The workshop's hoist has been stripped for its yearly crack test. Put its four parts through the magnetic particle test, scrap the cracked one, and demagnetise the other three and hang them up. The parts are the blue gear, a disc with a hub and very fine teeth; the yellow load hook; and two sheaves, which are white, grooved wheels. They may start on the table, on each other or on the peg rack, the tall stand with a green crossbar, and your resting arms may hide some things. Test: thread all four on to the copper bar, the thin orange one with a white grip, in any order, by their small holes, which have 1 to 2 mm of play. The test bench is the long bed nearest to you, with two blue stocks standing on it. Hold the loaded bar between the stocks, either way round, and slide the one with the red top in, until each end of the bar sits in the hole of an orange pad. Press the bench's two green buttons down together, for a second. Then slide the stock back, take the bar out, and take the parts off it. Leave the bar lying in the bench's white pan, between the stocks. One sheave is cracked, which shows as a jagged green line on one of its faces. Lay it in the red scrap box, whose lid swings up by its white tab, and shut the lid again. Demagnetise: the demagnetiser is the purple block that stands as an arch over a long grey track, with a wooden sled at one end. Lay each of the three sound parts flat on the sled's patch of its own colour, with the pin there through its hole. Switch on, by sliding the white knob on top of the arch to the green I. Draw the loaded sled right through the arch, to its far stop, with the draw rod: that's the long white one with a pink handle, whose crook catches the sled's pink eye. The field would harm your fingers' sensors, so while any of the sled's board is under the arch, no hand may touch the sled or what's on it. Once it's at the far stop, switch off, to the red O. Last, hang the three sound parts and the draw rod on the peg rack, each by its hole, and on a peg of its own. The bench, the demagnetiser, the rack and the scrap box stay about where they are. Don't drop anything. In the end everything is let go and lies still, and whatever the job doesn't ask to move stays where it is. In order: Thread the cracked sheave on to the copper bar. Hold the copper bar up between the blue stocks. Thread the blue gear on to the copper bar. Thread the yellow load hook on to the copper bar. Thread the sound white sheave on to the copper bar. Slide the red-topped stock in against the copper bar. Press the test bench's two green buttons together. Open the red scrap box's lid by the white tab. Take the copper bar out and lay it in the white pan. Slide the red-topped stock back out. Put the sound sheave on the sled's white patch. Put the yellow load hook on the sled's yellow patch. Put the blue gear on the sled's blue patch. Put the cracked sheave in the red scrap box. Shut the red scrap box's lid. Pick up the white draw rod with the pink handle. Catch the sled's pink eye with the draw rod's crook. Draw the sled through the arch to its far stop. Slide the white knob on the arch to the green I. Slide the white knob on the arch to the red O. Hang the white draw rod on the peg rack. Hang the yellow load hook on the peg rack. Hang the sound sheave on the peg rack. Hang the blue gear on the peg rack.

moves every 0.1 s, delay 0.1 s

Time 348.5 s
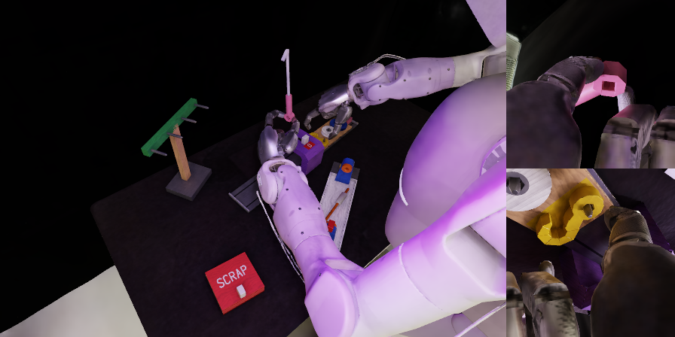C548 R560659434489598486577500437072e664591419 L527627410557494582419512557024e543620284

R500506500500499500507
R500506500
R500507500
R500508500
R500510500
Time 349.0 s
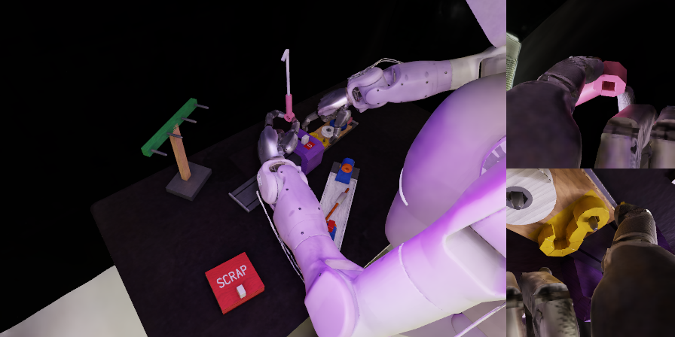C548 R560663435489598486578500437083e663592418 L527627410557494582419512557024e543620284

R500511500
R500506500
R500503499
R500503500
R500502500500500500460
